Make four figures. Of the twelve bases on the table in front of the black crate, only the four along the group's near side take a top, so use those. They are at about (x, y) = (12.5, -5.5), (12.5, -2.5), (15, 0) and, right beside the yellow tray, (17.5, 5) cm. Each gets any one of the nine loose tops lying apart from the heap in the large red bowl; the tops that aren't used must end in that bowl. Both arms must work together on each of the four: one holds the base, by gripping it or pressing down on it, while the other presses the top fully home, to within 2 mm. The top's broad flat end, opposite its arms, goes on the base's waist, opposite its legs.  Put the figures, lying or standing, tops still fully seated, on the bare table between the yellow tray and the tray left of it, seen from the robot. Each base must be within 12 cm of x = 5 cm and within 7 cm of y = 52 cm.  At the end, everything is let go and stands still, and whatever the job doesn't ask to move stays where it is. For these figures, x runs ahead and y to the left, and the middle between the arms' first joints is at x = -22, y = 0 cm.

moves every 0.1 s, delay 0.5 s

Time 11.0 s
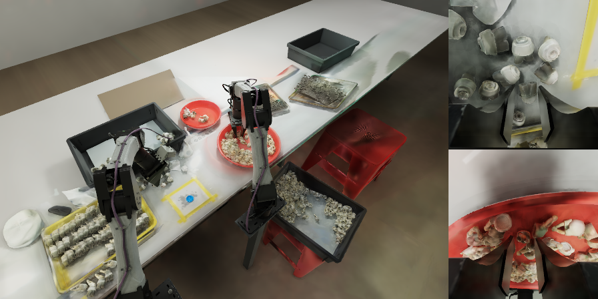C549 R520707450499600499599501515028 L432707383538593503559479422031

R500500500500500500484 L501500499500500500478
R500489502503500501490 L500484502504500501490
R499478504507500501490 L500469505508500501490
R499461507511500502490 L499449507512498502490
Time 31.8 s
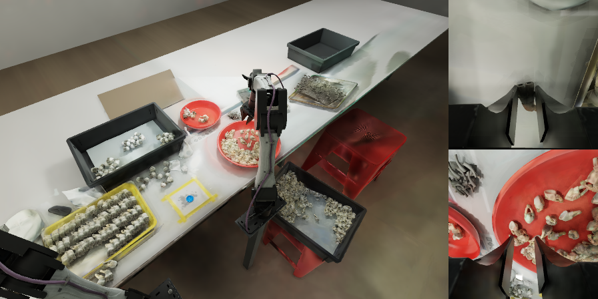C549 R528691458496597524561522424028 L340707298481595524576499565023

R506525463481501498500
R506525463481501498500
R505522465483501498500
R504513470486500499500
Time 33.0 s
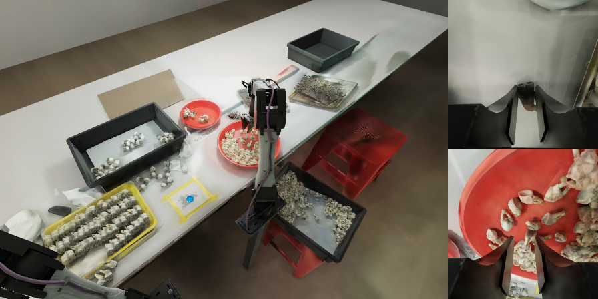C549 R530699450499599510560509421028 L340707298481595524576499565023

hold
hold
R498501502 L500500500500500500517
R496503503 L500500500500500500517
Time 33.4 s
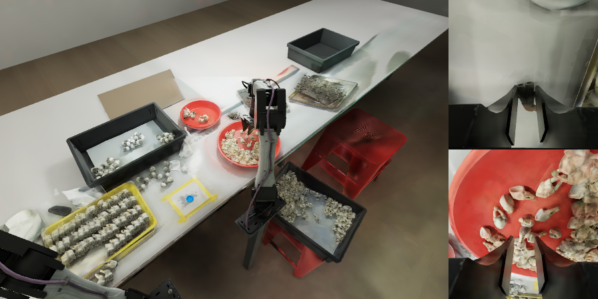C549 R530699449499600507560507420028 L340707298481595524576499565023

R496505502499500500500 L498487501501500503515
R497507501 L496474501502500506500
R498511501497500500500 L494459502503500510500
R498513500497500500500 L493445502504500514500
R498514500496500500500 L493435502504500517500
R498513500497500500500 L499432506505502517500
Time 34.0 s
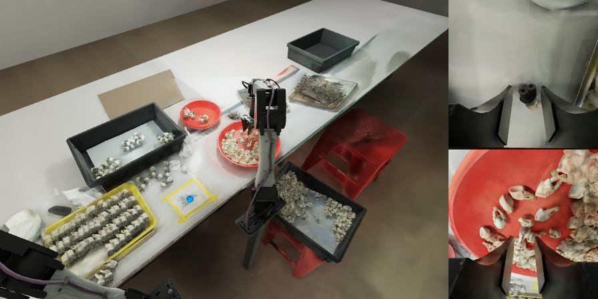C549 R530699449499600507560507420028 L340707298481595524576499565039

R498512500497500500500 L506436508504503515500
R498512500497500500500 L512444511504504513500
R498510500 L523456517503506508492
R497509501 L535465525502509505492
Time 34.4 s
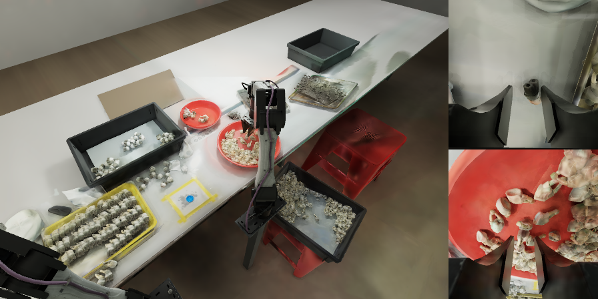C549 R530703448499600504560504420028 L338697298472592526576504565039

R497508501498500500500 L543473530501511502494
R498507501 L537482521501509500500
R498506501 L537485519501508499500
R498503502 L539487520501509498500
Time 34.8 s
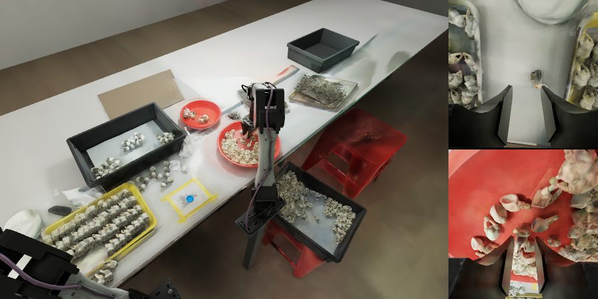C549 R530706447499600501560501420028 L338682301461587530576512564034

R498502503 L546486525501511497500
R498501503 L539486521501509498500
R498501503 L540487520501509498500
R498500503 L542489520501509497500
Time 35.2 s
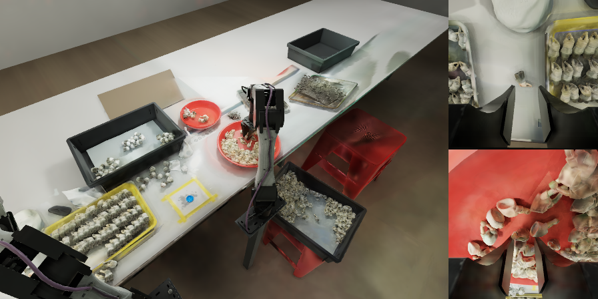C549 R530707447499600499560500420028 L345678308462586534581513557031

R498498503 L549491525501510496500
R498498503 L541491519501508496500
R498499502 L541491518501507496500
L542492518501507496500
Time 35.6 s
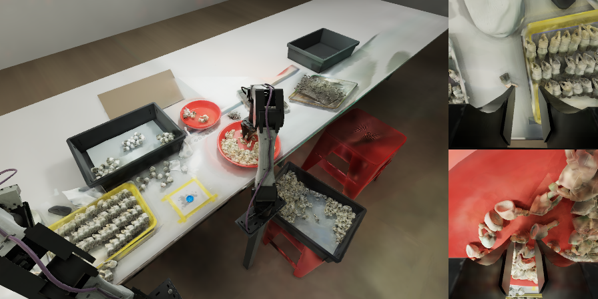C549 R530708447499600498560499420028 L354676317468587537587512548031

L547492522501509495500
L541491517501507496500
L540492515501507496500
L541493516501507496500
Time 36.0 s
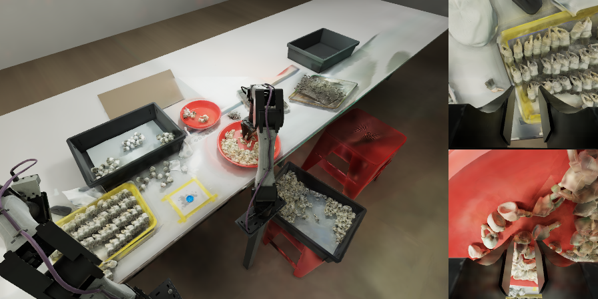C549 R530708448499600499560500420028 L362675324473588539591510540031

L546493521501509496500
L540493515501507497500
L539494514501506496500
L540495514500506496500
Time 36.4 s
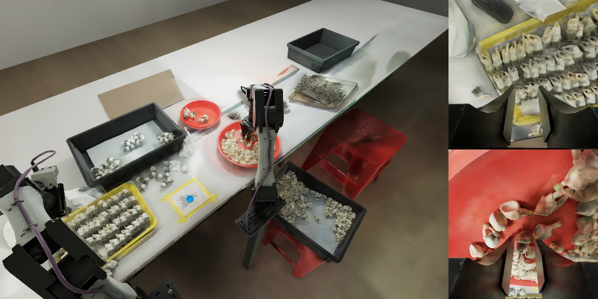C549 R530708448499600499560500420028 L371675332480589541595507531031

L545496518500508496500
L538496514500507496500
L535497513499506496500
L535499515499506496500
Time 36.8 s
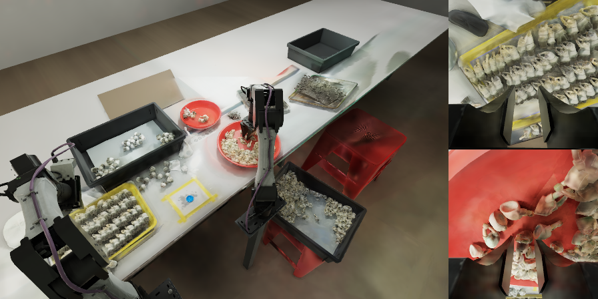C549 R530708448499600499560500420028 L381676340486589542598505522031

L540501520499508495500
L533500517499507496500
L531502518498506496500
L533502519498506496500
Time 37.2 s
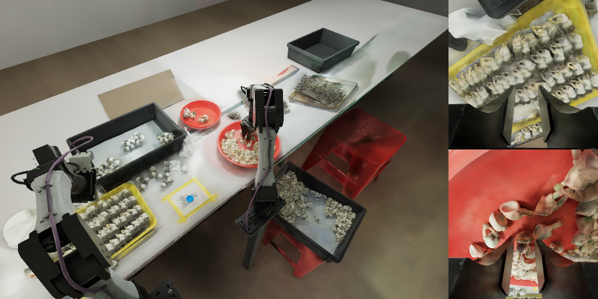C549 R530708448499600499560500420028 L391676347492590543599503513031

L539504524498508496500
L533502517498507496500
L530503516498506496500
L531503518499506496500
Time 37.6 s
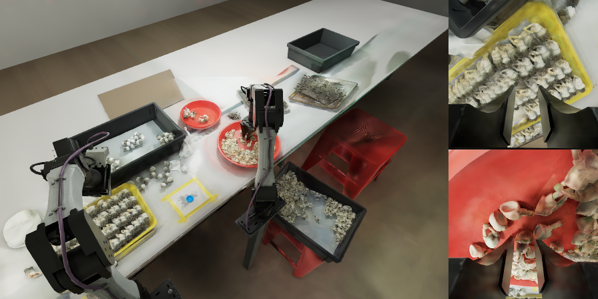C549 R530708448499600499560500420028 L400677354498590543600501504031

L537505523498508496500
L533504517498507496500
L533504518499507496500
L533505517498507495500
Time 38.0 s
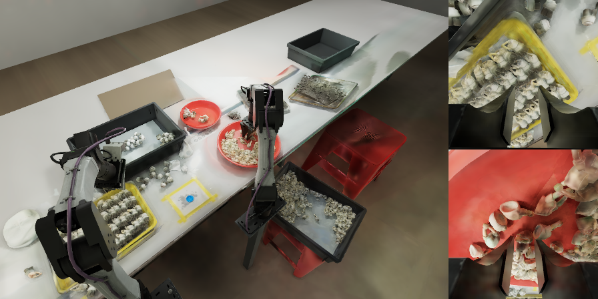C549 R530708448499600499560500420028 L409680361503591541600499496031

L538506523498508495500
L534505517498507495500
L535507514498508495500
L535508515498508494500
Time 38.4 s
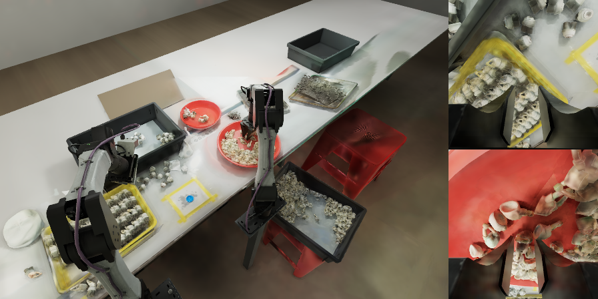C549 R530708448499600499560500420028 L418682368508592539599497488031

L537510520498509494500
L534508515498508494500
L530512509497507495500
L524513505498505495500
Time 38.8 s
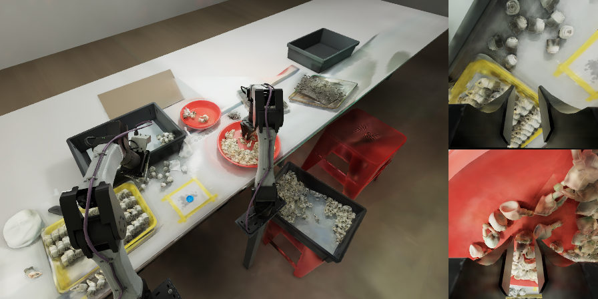C549 R530708448499600499560500420028 L425685375511592537598496480031

L522514506498505495500
L521514507499505495500
L519509508500505496500
L515505508502504497500
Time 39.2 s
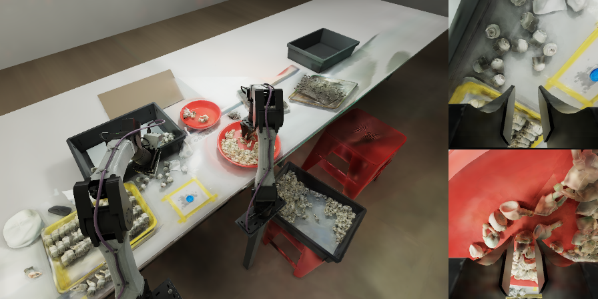C549 R530708448499600499560500420028 L433690381516592534596493473031

L513503508503504497500
L511504506503503497500
L511507505502504497500
L511510503501504497500
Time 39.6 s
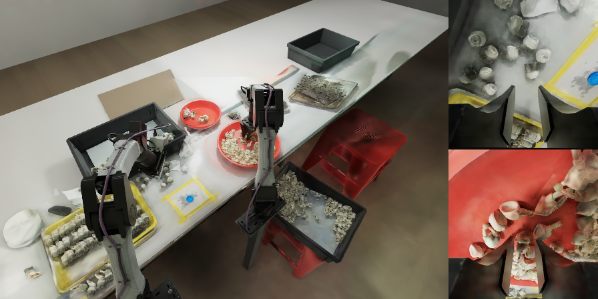C549 R530708448499600499560500420028 L436696381519594530595490471031

L511513501501504497500
L511511499500504497500
L511509498500504497500
L511506498500504497500
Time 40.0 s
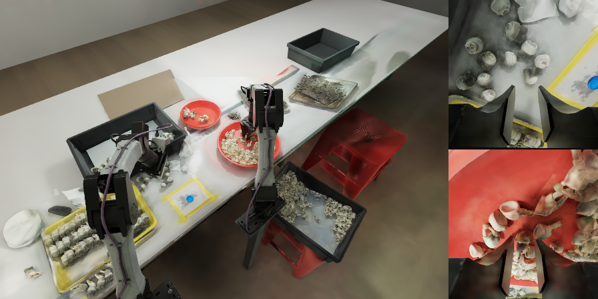C549 R530708448499600499560500420028 L436697383519593532595491470031

L511506498500504497500
L511506497500504497500
L511506497499504497500
L510505497499503498500
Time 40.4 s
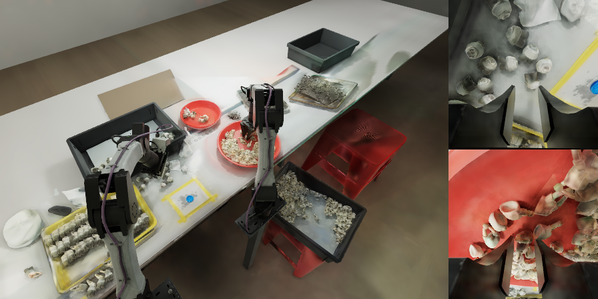C549 R530708448499600499560500420028 L436698384519593532595491470031

L507502499500503498500
L504501499
hold
hold
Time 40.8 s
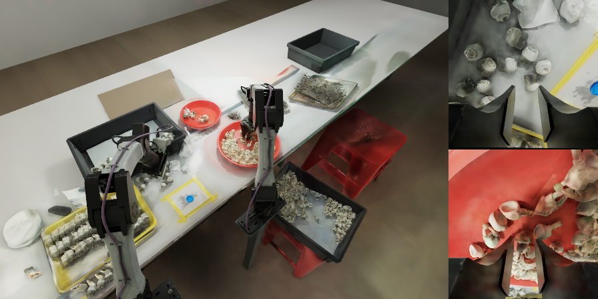C549 R530708448499600499560500420028 L437699384521593532595490469031

hold
hold
L497503501499499500500
L495506501
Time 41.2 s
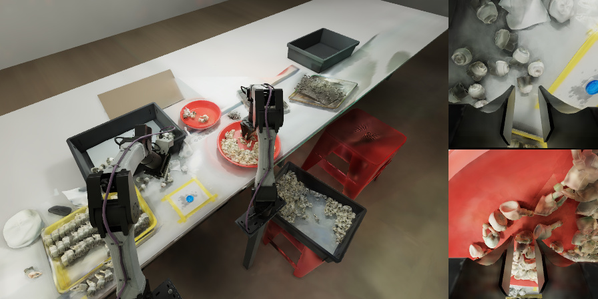C549 R530708448499600499560500420028 L439700383523592531593488467031

L495511500497498500500
L496513500497499500500
L498511500
L498508501498499500500
L498506501
L497508500498499500500
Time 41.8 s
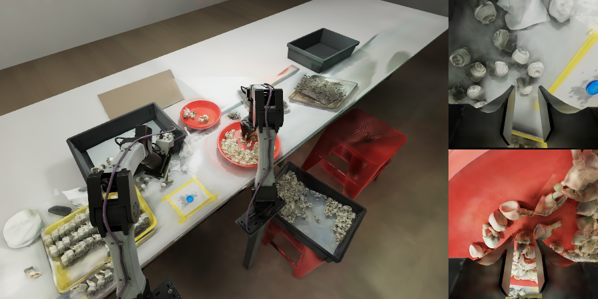C549 R530708448499600499560500420028 L439701383523593530593487467031

L497507500
L498507499498499500500
L498507499
L498505499
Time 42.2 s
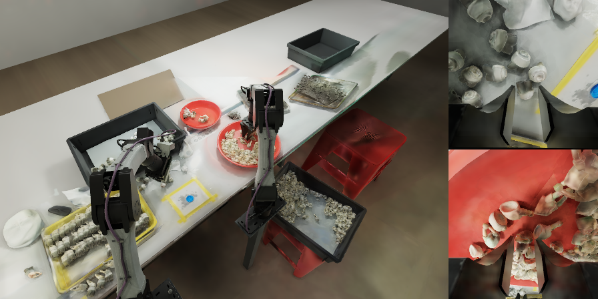C549 R530708448499600499560500420028 L439705383524593527593486467031

L497504499
L498503499
L498502499
L498502499
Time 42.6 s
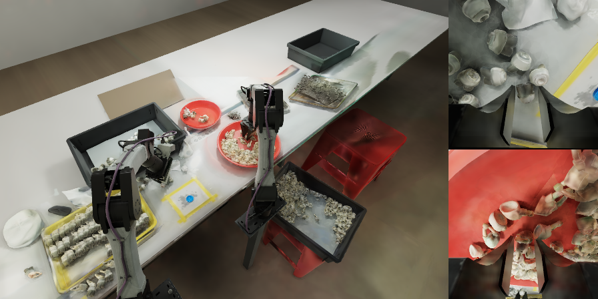C549 R530708448499600499560500420028 L439707383524594526593485467031

L498503499
L498502499
L498501499
L498501499
L498501499
L498501499
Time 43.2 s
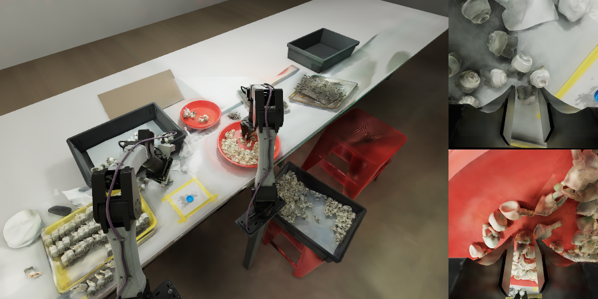C549 R530708448499600499560500420028 L439708383524594526593485467031

L498501499
L498501499
L498501499
L498501499
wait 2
R500500500500500500473 L499501499499499500469
R500500499500500500473 L499501499499499500469
R500500500500500500483 L499500499499499500477
R500500500500500500483 L499500499499499501477
R500500500500500500483 L499500499499500500477
R500484503505500500490 L499485502503500501490
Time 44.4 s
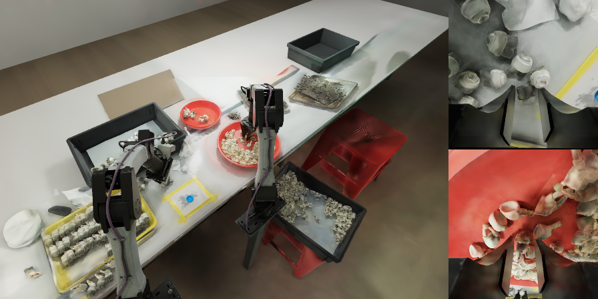C549 R530708448499600499560500420019 L439708383524594526593485467023

R500468506510500500490 L499469506507500501490
R498447507517498501490 L498449508513498502490
R496427508523497503490 L497428510518496503490
R488424502526493508490 L494423508519489503490
R480434493525489513490 L492427502517482503490
R481458492518489512490 L493450498511483503490
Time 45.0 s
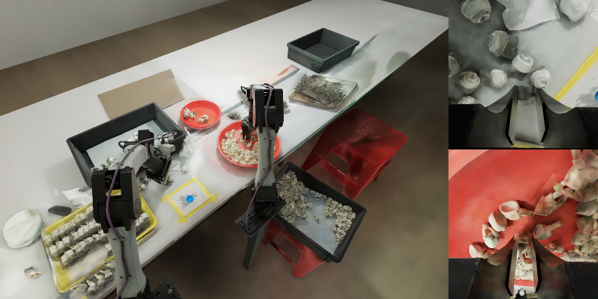C549 R530708447499600499560500420019 L439708383524594526593485467023

R476467493518486514490 L491464498509480503490
R473466494520484516490 L490468499508477503490
R477468497519486514490 L492468500509481503490
R474460497522485515490 L491459503512479503490
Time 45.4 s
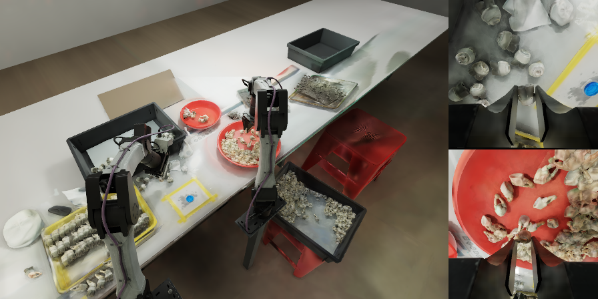C549 R528689443494599516563516424019 L438692383520590538596489474023

R471458496524483517490 L491456503513477503490
R476465496520486514490 L493460503512481503490
R472464494521484516490 L492461503512479504490
R468464492522483517490 L492462501512477504490
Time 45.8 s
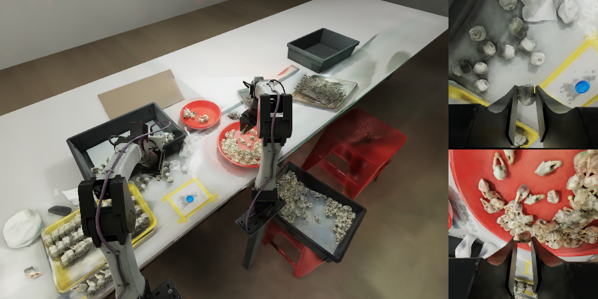C549 R522685436481596520567528432019 L436691380512591539599490492023

R472469493520485515490 L494464501511481504490
R469466491521484516490 L492462501512480504490
R467466490523483517490 L493462501512478504490
R470469491521485516490 L495464500511481504490
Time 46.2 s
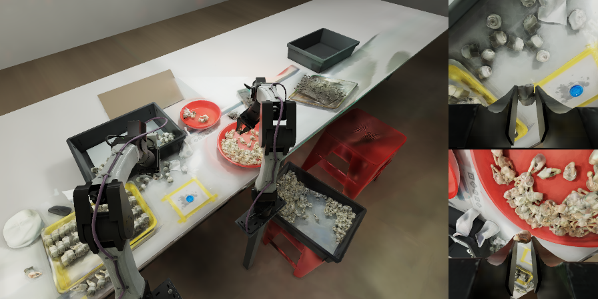C549 R517680430467591526570542442019 L434687379503591542599491511023

R467469488522484517490 L495465499511480504490
R465468488524484518490 L496465496510479504490
R468471489522485516490 L497467496510482504490
R466469487523485517490 L496467493509481504490
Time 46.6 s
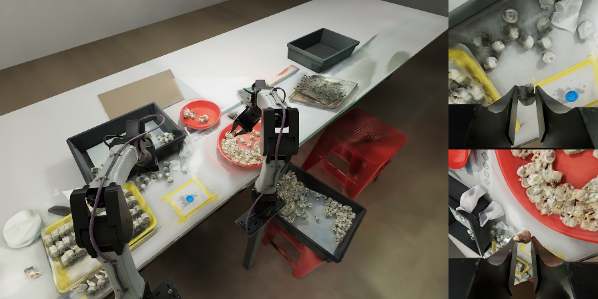C549 R510677424454585527570553453019 L432685378494590543596493527023

R464469487524484518490 L496468491508479504490
R466472487522485517490 L496470490508481504490
R464471485522485519490 L496470490508480504490
R462470485522486520490 L495468490508479505490
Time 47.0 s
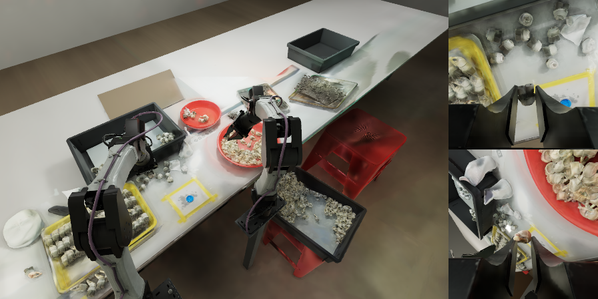C549 R501675415440575527567566467019 L429682378484588544588493546023

R464471485521487519490 L496469489508481505490
R462469484521487520490 L496469490508480505490
R461469485522487521490 L495468490509480505490
R462470484521488521490 L494467491509480505490
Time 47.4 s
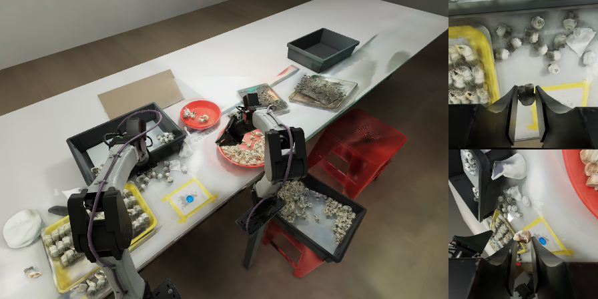C549 R492674406428565525563576483019 L428680376475588541579494561023

R462469483521487522490 L494466492509480506490
R461467483521488523490 L494466492509479506490
R461466483521488523490 L494466494509480506490
R460465482521488524490 L494468493509480506490
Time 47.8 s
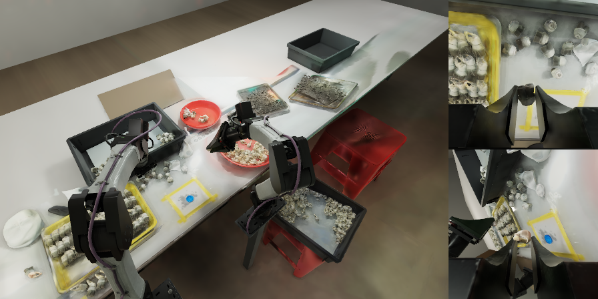C549 R483675397419554520555583497019 L426681374466587535566496575023

R459463483522488524490 L493472492508480506490
R459464484522489524490 L494475491507480506490
R458466486521490524490 L494476492506480507490
R458468486520491524490 L494478493505480507490
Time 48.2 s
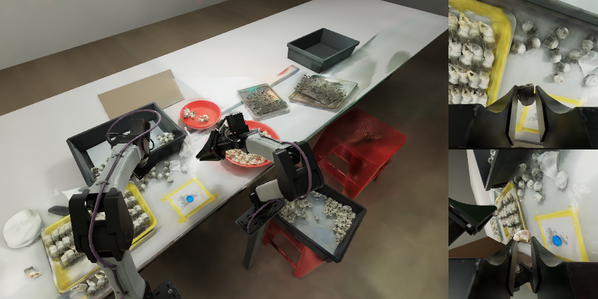C549 R472677387411543512544589509018 L425678372458586531551494586023

R457467486520491525490 L494482492504480507490
R467463493518495523490 L495486492503486506490
R466462496517496523490 L495487490502486506490
R464462497516496523490 L495485492503486506490
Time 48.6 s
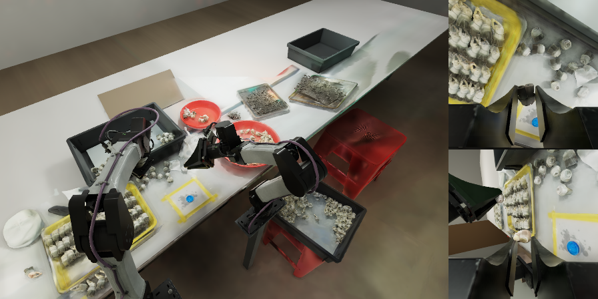C549 R461677378405531502531592522018 L423675370451584525535492594023

R461466494514495522490 L495485493503486506490
R463463497514496522490 L495485493502488507490
R470453503514498523490 L496485493502491506490
R473451506514499523490 L497485493502492506490
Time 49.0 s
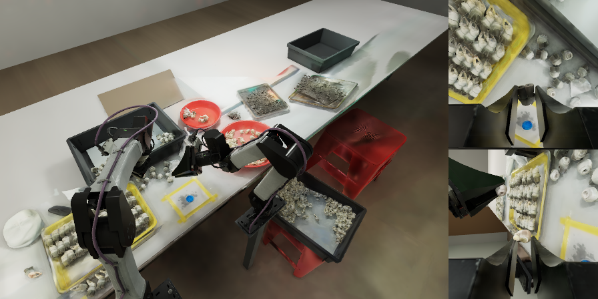C549 R452678372403523495520593531018 L422675369447583518520492598023

R475454506512499521490 L497485493502493506490
R476459504510499519490 L497485494502494506490
R479461504509499517490 L497485495501495507490
R481461504509499517490 L497485495501496506490
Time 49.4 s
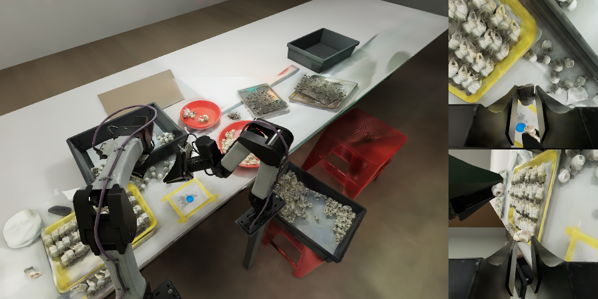C549 R445681368402520490516592535018 L421675368445583513509491599023

R481462504509499517490 L497485495501496506490
R481463504509499516490 L498485495501497506490
R482464503508499516490 L498485495501497506490
R484462504508499516490 L498485495501497506490
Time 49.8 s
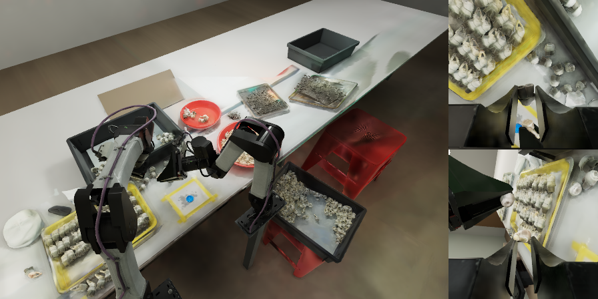C549 R440680368402516490511592538018 L421675367444582509503491600023

R487463504508499516490 L498485495501498506490
R490463504508500515490 L498487497501499506490
R491462504508500515490 L499491497501500504490
R491463504507500515490 L499493498
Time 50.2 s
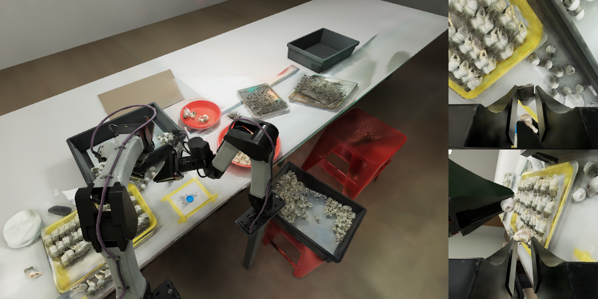C549 R437680368402514489509592539018 L421675367444582507499490600023

R491463504507500515490 L499494499
R492466503507499514490 L499495499
R495472502506500511490 L500495500
R498480500504500508490 L501495500
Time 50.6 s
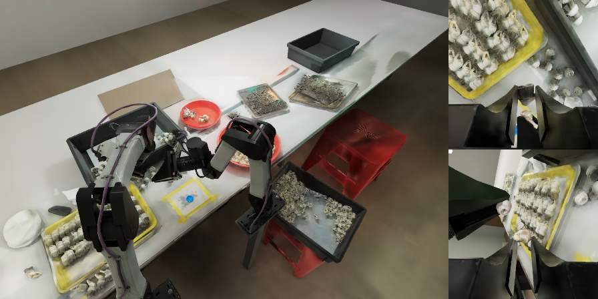C549 R436680368402513489508591540018 L421673366440580506498491600023

R499486499503500505490 L501496500
R500490500502500504490 L500496500
R500493500 L500496500
R501494501 L500497500
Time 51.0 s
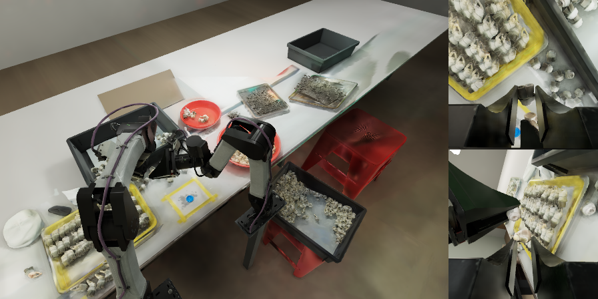C549 R434674369401505489500590544018 L420673366439579506498491600023

R501496501
R501498501
hold
R500502501
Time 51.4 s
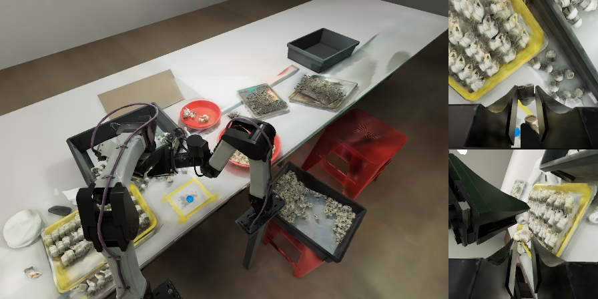C549 R434672369401502489497589545018 L420672366439579507498490599023

R500502501
R500502501
R500502501
R500502500
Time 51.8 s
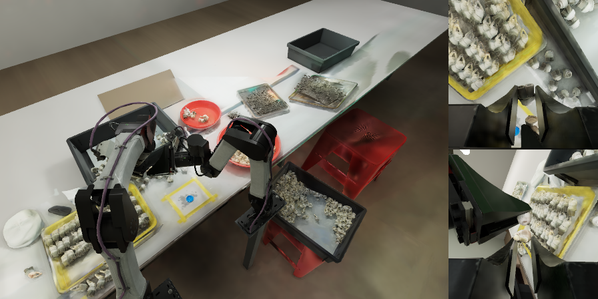C549 R434670369401501489496589546018 L420671366439579507498489599023

R500502500
R500502500
R500502500
R500502500 L505501501500501500490
L508501502500502500490
L511501503500503500490
L514501503500504500490
L514501503500504500490
L513501503499504500490
L510501502
L510502502499503500490
L513502502499504500490
L514502502499504500490
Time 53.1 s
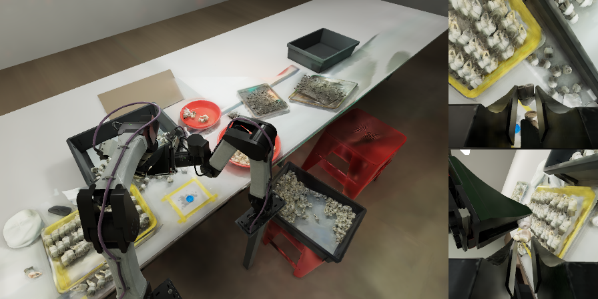C549 R434670369401501489496589546018 L424671367439579510502489599023

L512502501499503499490
L508502500
L505502499
L506502499
